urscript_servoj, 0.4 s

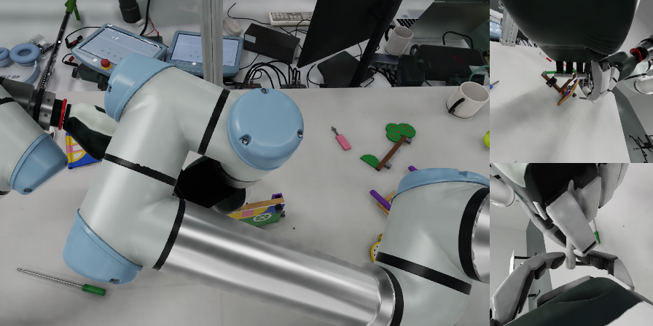R joints 33 -13 78 -280 -99 -27, 443 123 245, -29 85 -43, 48 -26 -84, 15, tips 23 112 201, 29 140 203, 11 102 144, -14 105 142, -31 108 141. L joints -55 -132 -101 26 139 67, 452 127 247, -71 -26 -65, 54 -80 -26, 13, tips -28 104 208, -30 132 208, -15 98 148, 10 103 143, 26 109 141. Camera 189 -13 804, 52 -6 -85, -5 -100 4
servoj([0.5833, -0.2191, 1.3558, -4.8945, -1.7292, -0.4722]) # right
rq_move(215) # right
set_thumb([0.023, 0.112, 0.201]) # right
set_index([0.029, 0.140, 0.203]) # right
set_middle([0.011, 0.102, 0.144]) # right
set_ring([-0.014, 0.105, 0.142]) # right
set_little([-0.031, 0.108, 0.141]) # right
servoj([-0.9552, -2.2998, -1.7597, 0.4564, 2.4219, 1.1669]) # left
rq_move(221) # left
set_thumb([-0.028, 0.104, 0.208]) # left
set_index([-0.030, 0.132, 0.208]) # left
set_middle([-0.015, 0.098, 0.148]) # left
set_ring([0.010, 0.103, 0.143]) # left
set_little([0.026, 0.109, 0.141]) # left

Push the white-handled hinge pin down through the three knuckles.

servoj([0.5848, -0.2226, 1.3627, -4.8967, -1.7323, -0.4728]) # right
rq_move(175) # right
set_index([0.029, 0.142, 0.203]) # right
rq_move(255) # left
set_thumb([-0.028, 0.103, 0.208]) # left
set_little([0.026, 0.109, 0.140]) # left
